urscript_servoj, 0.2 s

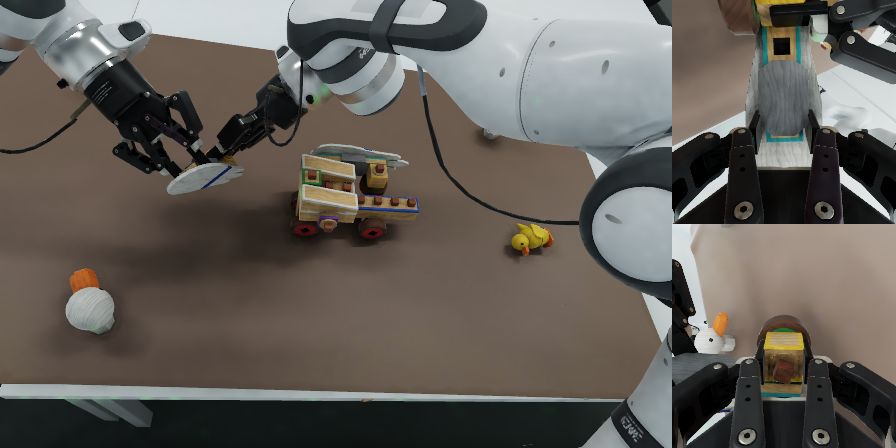R joints 12 29 23 -97 47 123 -46, 492 102 129, -32 69 -65, 66 -33 -67, 32. L joints -8 4 -7 -121 -50 94 3, 413 128 185, -45 -70 -55, 27 -70 66, 41. Camera 8 11 714, 52 -15 -84, -2 -99 16
servoj([0.2157, 0.4978, 0.4021, -1.6940, 0.8121, 2.1416, -0.8105]) # right
rq_move(163) # right
servoj([-0.1400, 0.0720, -0.1217, -2.1105, -0.8671, 1.6462, 0.0474]) # left
rq_move(134) # left

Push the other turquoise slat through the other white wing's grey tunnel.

servoj([0.2285, 0.4415, 0.4159, -1.7276, 0.8231, 2.1500, -0.7787]) # right
rq_move(255) # right
servoj([-0.1417, 0.0830, -0.1222, -2.1023, -0.8664, 1.6474, 0.0474]) # left
rq_move(251) # left
